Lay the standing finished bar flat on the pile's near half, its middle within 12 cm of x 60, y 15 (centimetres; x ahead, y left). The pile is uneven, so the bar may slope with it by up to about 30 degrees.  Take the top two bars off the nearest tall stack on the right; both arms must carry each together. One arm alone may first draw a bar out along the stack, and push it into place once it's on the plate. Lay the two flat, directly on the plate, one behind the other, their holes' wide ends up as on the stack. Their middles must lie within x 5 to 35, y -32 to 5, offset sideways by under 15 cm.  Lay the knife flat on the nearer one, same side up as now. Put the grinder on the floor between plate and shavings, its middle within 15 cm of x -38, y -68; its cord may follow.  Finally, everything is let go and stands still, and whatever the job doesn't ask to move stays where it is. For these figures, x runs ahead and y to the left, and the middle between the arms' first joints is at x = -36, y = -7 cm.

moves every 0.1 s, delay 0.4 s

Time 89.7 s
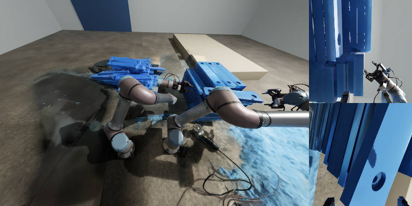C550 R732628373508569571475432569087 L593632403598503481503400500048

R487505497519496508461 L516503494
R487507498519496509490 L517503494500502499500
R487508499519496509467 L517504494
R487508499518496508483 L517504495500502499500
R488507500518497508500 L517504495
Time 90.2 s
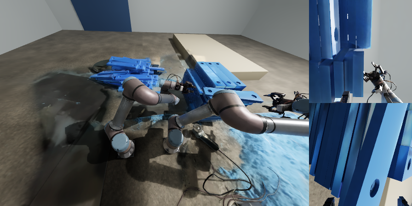C550 R728629370499555584479418553081 L598633401597501477501400500048

R488506500517497507500 L517505495
R489505500515497507500 L516505496
R490505500514497506500 L515505496
R493503500511498505500 L511504497
R493503500510498505500 L510503498
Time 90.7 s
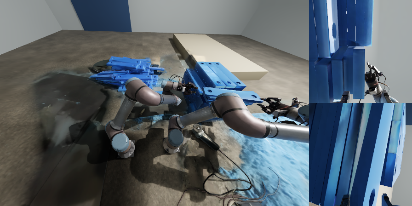C550 R724632370491536593485407535048 L604633399597500475500400500048

R493503500510498505500 L509503498
R493503499510498505500 L509503498
R493504499510498504500 L508504498
R493503499509498504500 L508504498
R494503500509499504500 L507504499
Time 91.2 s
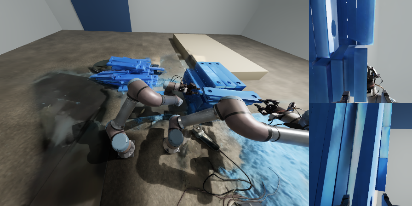C550 R722633370487525596490403524048 L607634398597500475500400500048

R495502500508499503500 L507503499
R496502500507499503500 L506503499
R496502500506499503500 L506503499
R497502500505499502500 L506503499
R497501499505499502500 L505503499
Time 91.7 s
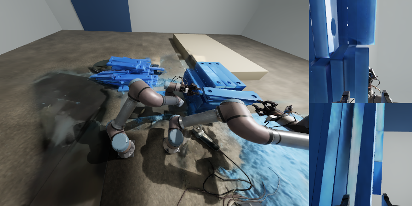C550 R719634370484515598494401514048 L609635398597500475500400500048

R497501499504499502500 L505503500
R497501499504499502500 L505503500
R497501500504499502500 L504502500
R497501500504499502500 L504502500
R497501500504499502500 L504502499
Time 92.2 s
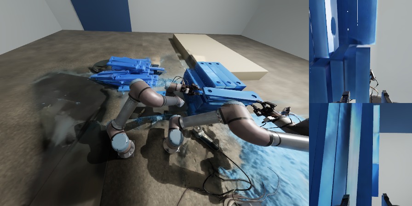C550 R718635370482509598496400508048 L611635397597500475500400500048

R497501500504499502500 L504503499
R497501500504499502500 L505503499
R497501500504500501500 L505503499
R497501500504500501500 L504503500
L503502500
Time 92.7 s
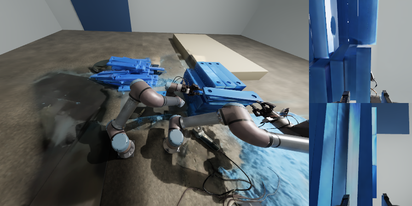C550 R717636370481504598499400504048 L612635397597500475500400500048

L502502500
L501502500
L501502500
hold
hold
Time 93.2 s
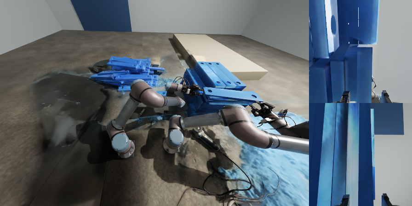C550 R716636370481500598500400500048 L613636397597500475500400500048

hold
hold
hold
hold
R500500505 L505499498
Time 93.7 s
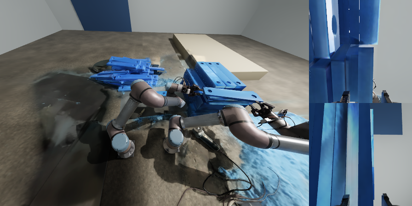C550 R716636370481500598500400499048 L613636397597500475500400500048

R499500510 L510499497
R499500511 L511499496
R498499512 L513499495
R497499512 L514500495
R497498509 L511500496
R497498510 L511500496
R497498511 L511500496
R497498511 L510499496
R497498510 L511499496
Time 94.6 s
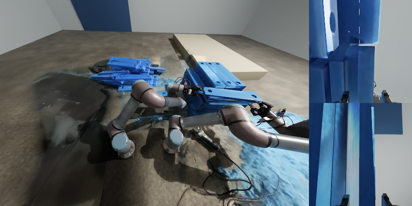C550 R716636373481500598500400500048 L617636395597500475500400500048

R498498509 L510499496
R498498508 L510500497
R498498507 L509500497
R498498507 L508500497
R498498507 L507500497
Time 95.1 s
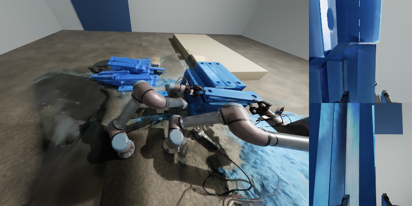C550 R716636376481500598500400500048 L620636394597500475500400500048

R497498507 L507500497
R497498507 L506500498
R497498507 L506500498
R498498506 L505499498
R498498505 L504499499
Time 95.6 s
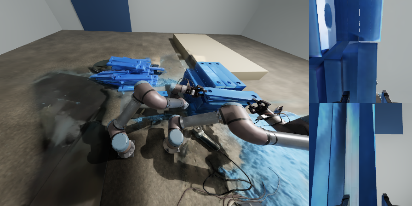C550 R716636378481500598500400500048 L622636393597500475500400500048

R498498504 L503499499
R498498503
R498498502500499500460 L501500500500501500460
R499498501500499500460 L501500500500501500460
R499498501500499500460 L500500500500501500460
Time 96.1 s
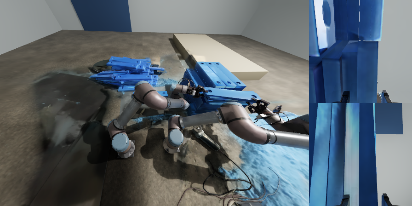C550 R716636379481500598500400500048 L624636393597500475500400500048

hold
R500500500500500500460 L499500501500500500460
R500501500500500500474 L499500501500500500474
R500501500500500500474 L499500501500500500474
R500501500500500500474 L500500500500500500474
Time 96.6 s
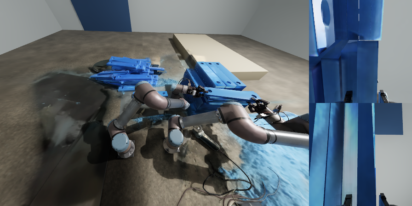C550 R715635380480500598500400500026 L624636392597500475500400500026

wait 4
R499496500498501500490 L498496501499499500490
R497492500497501501490 L496491501497499500490
R497492500497500501490 L496491501
R497492500 L496491500
R498493500 L497493500
R498495500 L498495500
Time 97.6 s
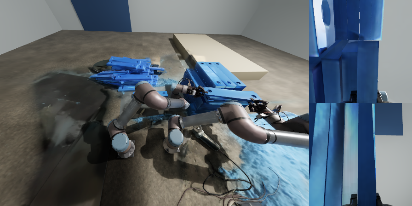C550 R715636380480500598500400500026 L624636393597500475500400501026

R499496500 L498496500
R499496500 L498496500
R499496500 L499496500
R499497500 L499496500
R495494499498500499490 L494493498499500500490
